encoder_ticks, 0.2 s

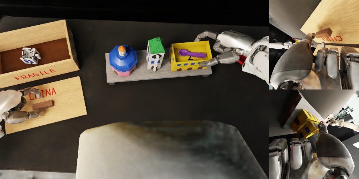R joints 79 -45 -8 58 -76 0 31, 534 -176 91, -9 65 -75, -99 -14 0, 74, tips -65 -48 202, -64 -137 202, -28 -75 100, -8 -78 93, 10 -86 82. L joints 61 -90 -12 98 -78 -26 13, 331 378 43, 15 -47 -87, 95 30 0, 39, tips -50 72 197, -48 120 197, -26 77 97, -6 79 93, 13 86 84. Camera 175 37 783, 30 2 -96, 6 -100 0
2946,1541,1956,2710,1180,2049,2405,74,-65,-48,202,-64,-137,202,-28,-75,100,-8,-78,93,10,-86,82,2742,1022,1906,3168,1156,1751,2193,39,-50,72,197,-48,120,197,-26,77,97,-6,79,93,13,86,84

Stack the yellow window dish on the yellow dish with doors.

2941,1547,1957,2700,1182,2045,2412,31,-65,-48,202,-64,-137,202,-28,-75,100,-8,-78,93,10,-86,82,2742,1022,1906,3168,1156,1751,2193,42,-49,73,196,-47,119,197,-26,77,97,-6,79,93,13,86,84
